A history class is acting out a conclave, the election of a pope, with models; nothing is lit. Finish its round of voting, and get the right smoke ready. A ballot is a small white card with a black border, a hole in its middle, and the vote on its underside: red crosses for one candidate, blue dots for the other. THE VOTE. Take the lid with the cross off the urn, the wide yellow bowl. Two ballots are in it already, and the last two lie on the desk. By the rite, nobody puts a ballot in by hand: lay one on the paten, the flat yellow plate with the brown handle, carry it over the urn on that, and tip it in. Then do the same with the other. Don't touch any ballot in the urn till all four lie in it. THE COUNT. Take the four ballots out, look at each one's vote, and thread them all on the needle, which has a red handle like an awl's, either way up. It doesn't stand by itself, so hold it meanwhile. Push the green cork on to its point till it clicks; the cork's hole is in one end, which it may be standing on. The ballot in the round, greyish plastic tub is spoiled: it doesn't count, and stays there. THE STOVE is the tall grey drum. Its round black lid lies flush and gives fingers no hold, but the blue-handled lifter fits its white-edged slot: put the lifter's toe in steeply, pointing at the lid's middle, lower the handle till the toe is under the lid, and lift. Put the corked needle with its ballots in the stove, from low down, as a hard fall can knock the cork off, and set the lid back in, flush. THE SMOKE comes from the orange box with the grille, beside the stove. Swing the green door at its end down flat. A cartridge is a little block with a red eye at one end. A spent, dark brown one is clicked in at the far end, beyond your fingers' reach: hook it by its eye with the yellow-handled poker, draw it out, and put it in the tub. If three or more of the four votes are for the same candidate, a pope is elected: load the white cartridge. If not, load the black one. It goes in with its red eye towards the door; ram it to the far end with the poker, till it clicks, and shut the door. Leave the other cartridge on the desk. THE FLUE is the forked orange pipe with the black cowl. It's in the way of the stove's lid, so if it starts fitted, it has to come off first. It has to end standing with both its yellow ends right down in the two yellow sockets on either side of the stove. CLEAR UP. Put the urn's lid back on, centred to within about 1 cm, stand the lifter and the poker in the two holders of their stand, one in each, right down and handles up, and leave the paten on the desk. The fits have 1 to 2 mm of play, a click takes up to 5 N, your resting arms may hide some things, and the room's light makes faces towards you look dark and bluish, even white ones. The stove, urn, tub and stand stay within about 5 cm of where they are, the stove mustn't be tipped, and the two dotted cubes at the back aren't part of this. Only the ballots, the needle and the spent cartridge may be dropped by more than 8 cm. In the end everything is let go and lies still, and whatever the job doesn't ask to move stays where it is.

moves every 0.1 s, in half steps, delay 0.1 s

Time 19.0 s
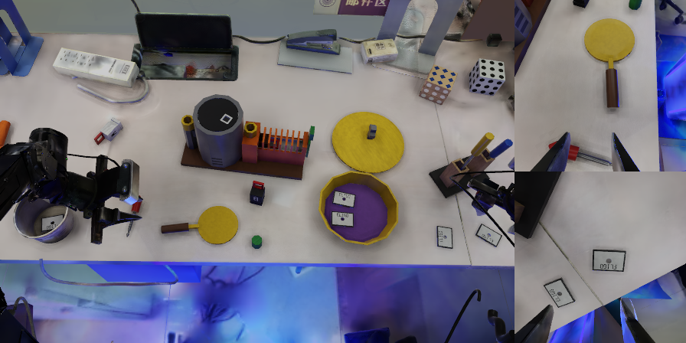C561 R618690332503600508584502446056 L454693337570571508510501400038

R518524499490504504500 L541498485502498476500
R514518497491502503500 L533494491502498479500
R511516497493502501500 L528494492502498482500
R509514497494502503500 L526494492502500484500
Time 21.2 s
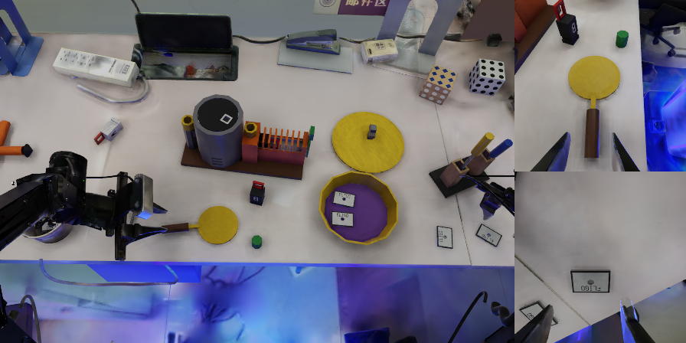C561 R624697332500600501583501444056 L464695333581557510512501401038

R499530499 L513528504
R500526500 L511524506
R503522503 L508524506
R501524501 L510526504
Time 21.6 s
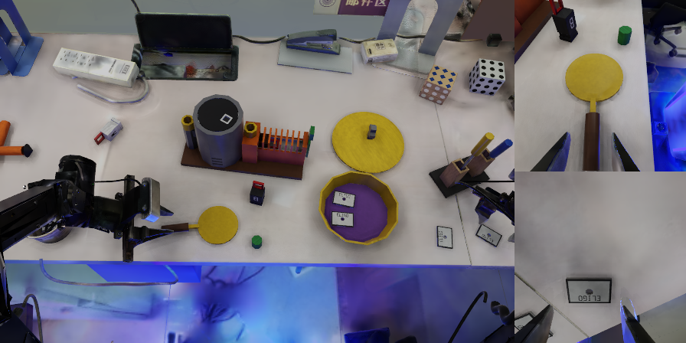C561 R624702332499600501583501444056 L467699333582557510511501401038

R500520500 L507520504
R500518500 L504518504
R500516500 L506518503
R501516501 L504520501
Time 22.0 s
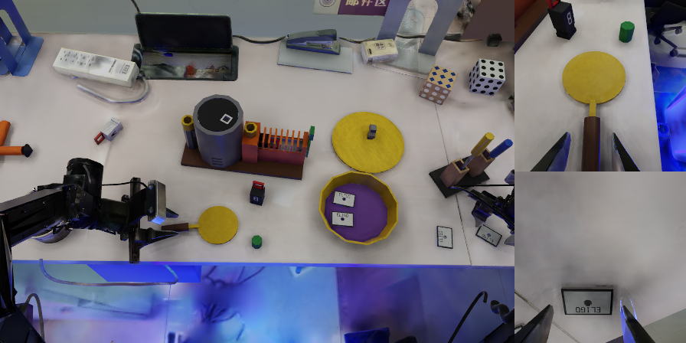C561 R624705332499600501583501444056 L469702333582557510511501401038

R500518500 L506520503
R500514500 L503516503
R500508500 L500510503
R500506500 L499508501
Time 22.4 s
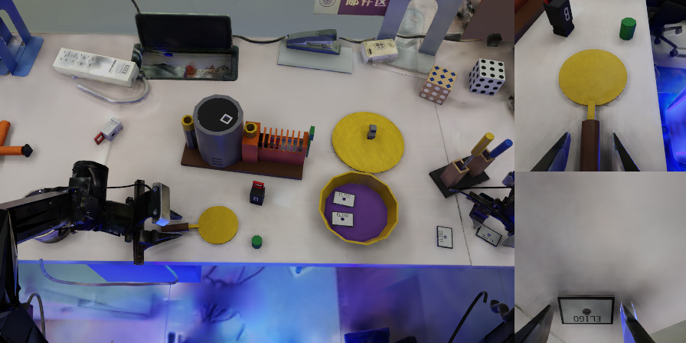C561 R624707332500600501583501444056 L470704334582557510511501401038

R500506500 L497506500
R501506501 L497506500
R501504501 L497506500
R501504501 L497506500
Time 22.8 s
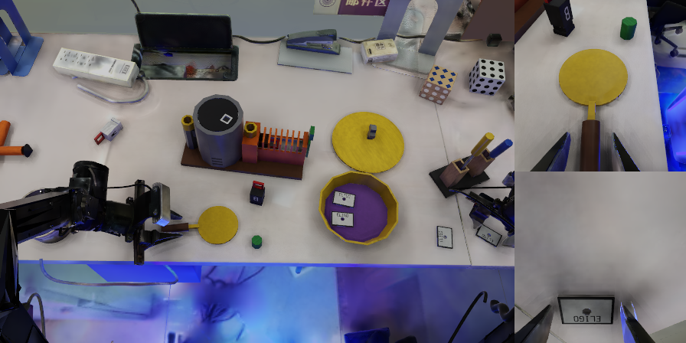C561 R624707332500600501583501444056 L470704334582557510511501401038

R501504501 L499504501
R501504501
R500504500
R501504501
